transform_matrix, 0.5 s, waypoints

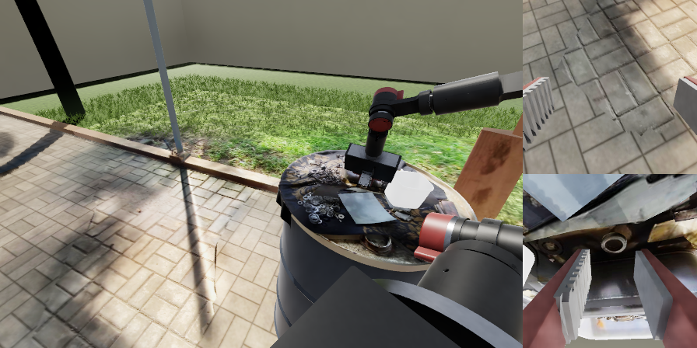R 347 -705 40, 15 -48 -87, 96 29 0, 26. L 548 406 -423, 74 3 -67, 1 -100 -3, 70. Base. Head -40 33. Camera 91 -31 483, 64 -53 -56, -63 -77 1
right matrix: -0.249 0.957 0.148 0.347 0.829 0.290 -0.478 -0.705 -0.501 0.003 -0.866 0.040; gripper: 0.026
left matrix: 0.670 0.005 0.742 0.548 -0.021 -0.999 0.026 0.406 0.742 -0.033 -0.669 -0.423; gripper: 0.070
base: 0.000 0.000 0.000
head: -0.699 0.577

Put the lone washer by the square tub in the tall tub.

right matrix: -0.249 0.957 0.147 0.350 0.829 0.289 -0.479 -0.715 -0.501 0.003 -0.866 0.033; gripper: 0.025
left matrix: 0.670 0.006 0.742 0.548 -0.020 -0.999 0.027 0.406 0.742 -0.033 -0.670 -0.423
base: 0.000 0.000 0.001
head: -0.696 0.575
